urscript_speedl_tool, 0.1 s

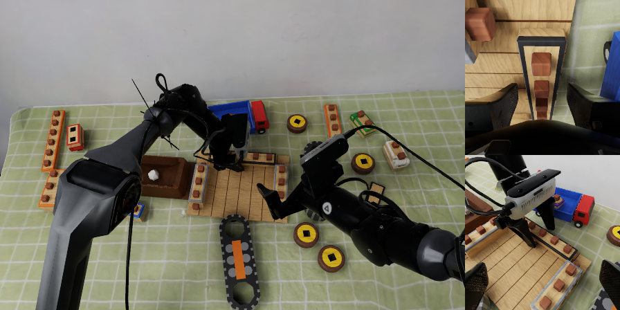R 69 569 316, -50 50 71, 81 -1 58, 100. L -18 692 437, 50 87 -7, 11 1 99, 58. Camera 711, -4 84 54, 100 5 0

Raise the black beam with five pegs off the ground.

speedl(in_tool([0.000, 0.000, 0.000, 0.00, 0.00, 0.00]), a=5) # right
rq_move(0) # right
speedl(in_tool([0.004, -0.003, 0.005, 0.00, 0.00, 0.00]), a=5) # left
rq_move(119) # left
